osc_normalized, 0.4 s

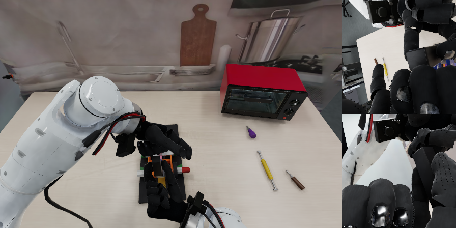R 327 33 254, 86 7 50, 10 -99 -4, 17, tips 0 -140 191, 5 -168 185, -4 -127 90, 6 -125 86, 10 -127 69. L 316 -28 294, -73 -66 -20, 45 -25 -86, 60, tips -47 121 192, -38 192 188, -11 134 94, -1 132 79, 10 126 67. Camera 93 -15 699, 68 1 -73, 0 -100 -2

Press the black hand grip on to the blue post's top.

[0.022, 0.003, 0.005, 0.000, 0.000, 0.000, 1.00, 0.000, 0.000, 0.000, 0.000, 0.000, 0.000, 0.000, 0.000, 0.000, 0.000, 0.000, 0.000, 0.000, 0.000, 0.000, 0.004, 0.001, -0.001, 0.000, 0.000, 0.000, -0.35, 0.000, 0.000, 0.000, 0.000, 0.000, 0.000, 0.000, 0.000, 0.000, 0.000, 0.000, 0.000, 0.000, 0.000, 0.000]
